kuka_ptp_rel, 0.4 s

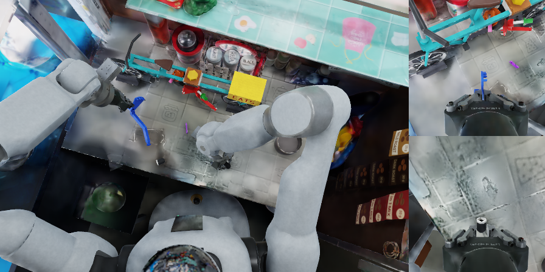R joints 54 84 -119 118 153 -38 24, 254 -132 18, -17 -19 -97, 74 -68 0, 21. L joints 105 59 -48 -102 -113 41 24, 457 175 180, 7 -24 -97, -74 -67 11, 4. Camera 160 -41 1182, 17 -1 -98, -6 -100 0

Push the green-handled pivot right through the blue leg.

R: PTP_REL {A1 1.51, A2 -2.88, A3 2.23, A4 1.02, A5 0.71, A6 -1.65, A7 2.15}
R: GRIP(33.2)
L: PTP_REL {A1 -1.81, A2 4.01, A3 8.07, A4 -2.15, A5 -14.93, A6 -9.04, A7 -2.54}
L: GRIP(0.0)
